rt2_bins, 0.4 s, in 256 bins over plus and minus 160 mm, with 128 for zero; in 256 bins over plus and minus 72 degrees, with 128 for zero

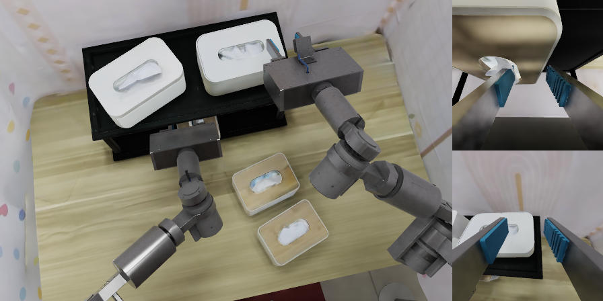R 597 -178 329, 86 5 -50, 3 -100 -6, 48. L 586 48 94, 73 -3 -68, 5 100 0, 43. Camera 210 37 1063, 27 -7 -96, -25 -97 0

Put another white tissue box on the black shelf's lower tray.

0 128 128 128 128 128 128 93 127 128 129 128 128 128 114
